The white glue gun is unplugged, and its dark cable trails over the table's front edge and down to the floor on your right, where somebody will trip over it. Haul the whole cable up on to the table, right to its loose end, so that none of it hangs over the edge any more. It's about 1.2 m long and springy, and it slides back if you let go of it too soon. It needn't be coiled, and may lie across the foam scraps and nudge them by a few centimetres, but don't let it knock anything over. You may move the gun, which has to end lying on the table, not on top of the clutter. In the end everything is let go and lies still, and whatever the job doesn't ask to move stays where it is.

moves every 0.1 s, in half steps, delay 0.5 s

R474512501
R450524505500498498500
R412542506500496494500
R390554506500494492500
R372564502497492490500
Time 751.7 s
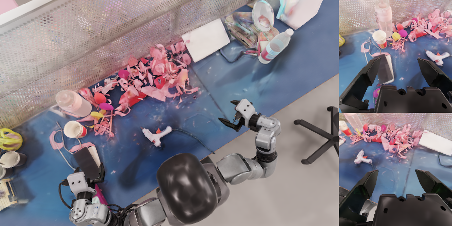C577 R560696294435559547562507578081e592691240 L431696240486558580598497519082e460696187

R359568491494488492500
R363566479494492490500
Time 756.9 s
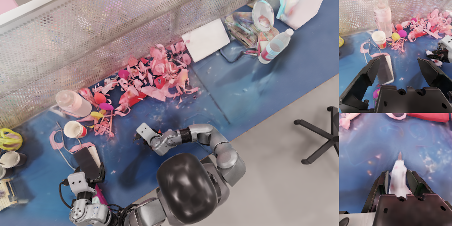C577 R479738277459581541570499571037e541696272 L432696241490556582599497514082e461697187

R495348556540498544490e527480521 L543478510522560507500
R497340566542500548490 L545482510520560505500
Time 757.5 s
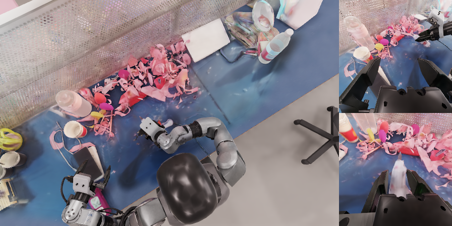C577 R478711286439556555567500574037e548692278 L442693243528543586595503468082e462695184

R505332562543500550490e515476511 L544482506522560503500
R509332550540500546490e505478512 L551486511516552499500
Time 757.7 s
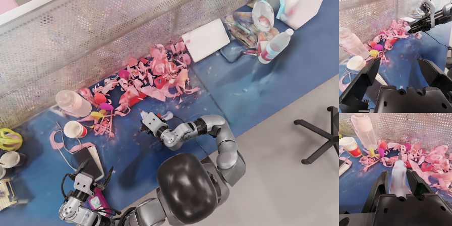C577 R479699292433542562568499574037e551689280 L445692244542540581587507452082e460693183

R516328543538504544490 L557492515512542495500
R523332529534504538490 L574502528495526490500
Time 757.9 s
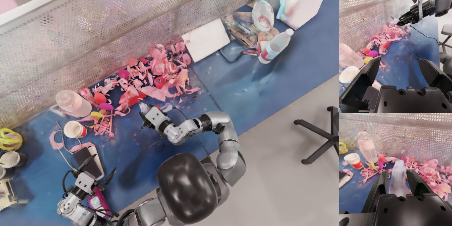C577 R479687297428526565567499574037e554686282 L449691244555537575577511437082e458688182

R527330517532504536490 L588512536481518489500e485468515
R528332509528504537490 L600520543469508486500e483460517
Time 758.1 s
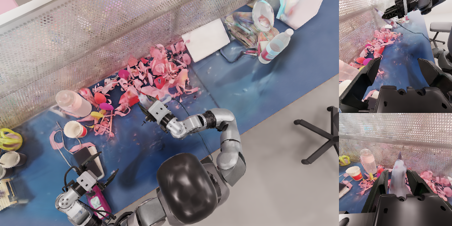C577 R479672303425504566566500575037e556684283 L454689245571535562560517422082e454681183

R528336505526504535490e475454515 L605522549465502484500
R530338506526504535490e471454512 L609524551463498482500
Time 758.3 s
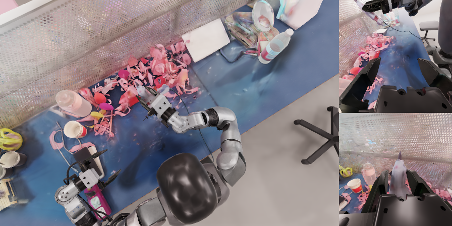C577 R480662306425493566566499575037e556682284 L457689246576532556553519417082e452679184

R532340506526504533490 L609528549459498484500
R536338504526506533490 L610536542455498482500
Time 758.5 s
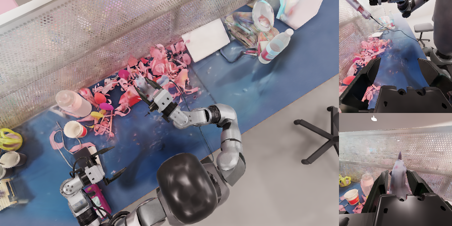C577 R481649308427480565566498575037e555678286 L464690249580533549548514413082e451677186

R536342494524504531490 L610540540453498482500
R541342484524506531490 L608544539449498485500
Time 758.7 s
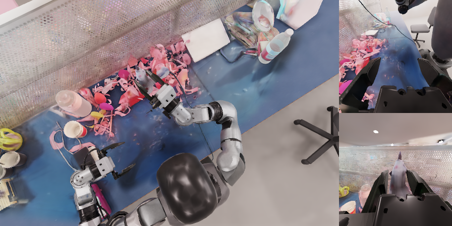C577 R483635307429468563566499575037e554674287 L473691254582534545547504412082e449674188

R545344476522504531490 L606544539449498487500
R543356472519504527490 L598538535453498490500
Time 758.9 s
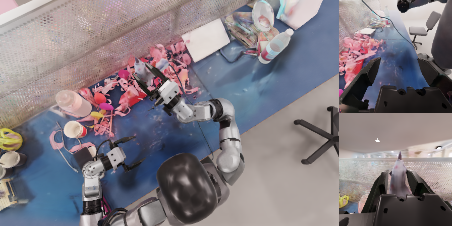C577 R485622307432457560567499575037e551669288 L483692259583535542547495412082e448675193

R541366472517504525490e469434486 L588536534457498490500
R533400482513504519490e473452485 L563526525470498494500e537534568
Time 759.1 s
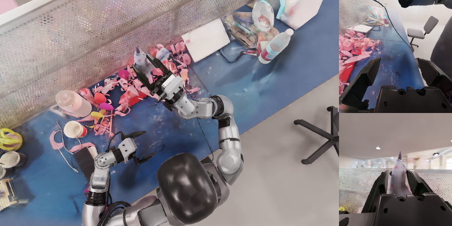C577 R486610307436448556567498575037e549664289 L492694264585535539547483413082e447679201

R526430491507504514490 L541518520480498497500e530526547
R518462499502504508490 L517506511490498499500
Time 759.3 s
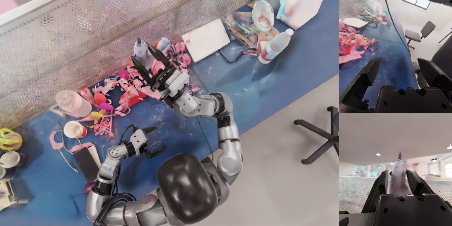C577 R489596303441438552567498574037e547657288 L502697268587536534545470416082e448684211

R510478497 L505496510
R508488498 L500490506
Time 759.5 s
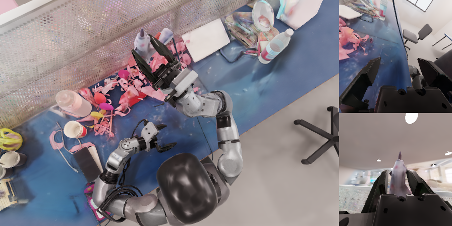C577 R492584300445431548567498574037e544652287 L511700272588537530545458421082e451688219

R508488496 L502488504
R508488496 L502486504
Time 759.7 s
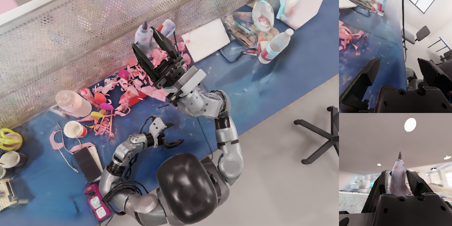C577 R494578299448428547568499574037e543648286 L516703273588538527544451425082e454690224

R506488498 L502486504
R506490498 L502490502
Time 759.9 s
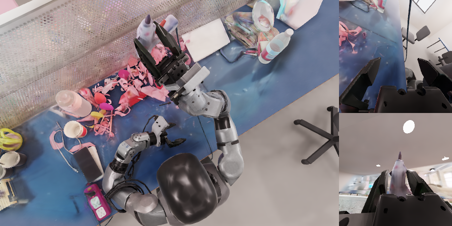C577 R494577299449428547568499574037e542647286 L516704273588539527545450426082e455691225

R504494498 L500494502
R502496496
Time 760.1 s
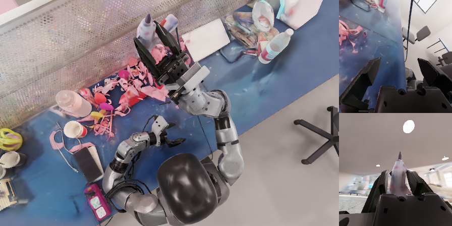C577 R494577299449428547568499574037e542647286 L516704274588539527545449426082e455691225

hold
hold
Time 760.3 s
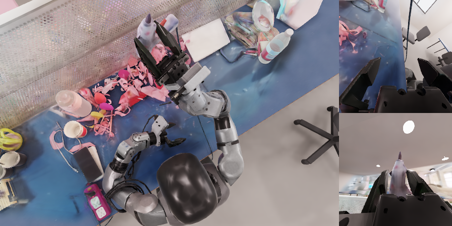C577 R494576299449428547568500573037e542647286 L516703274588539527545450426082e455691225

hold
hold
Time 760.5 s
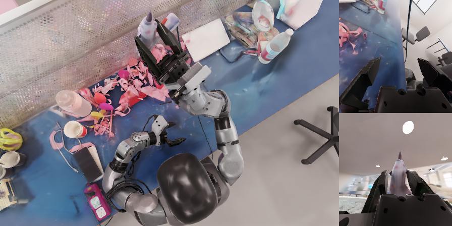C577 R495576299450427547568500573037e542647286 L516703274588538527545450426082e455691225

L528508497
L554514491
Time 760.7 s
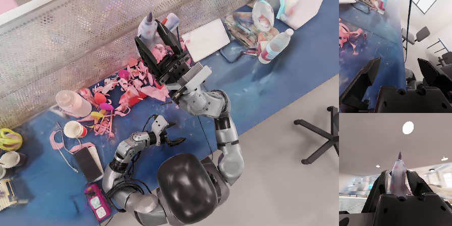C577 R495576299450427546568500573037e542647286 L516703274588538527544450426082e455691225

L593528483
L615538476
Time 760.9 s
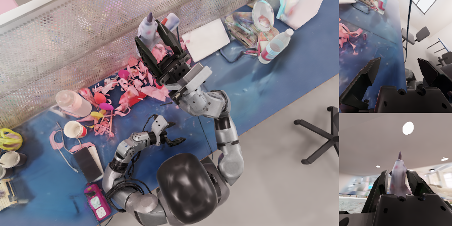C577 R495576299450427546568500574037e542647286 L516703274588538527544450426082e455691226

L623542482498502502490
L616546490500500504490
L592548505500498506491
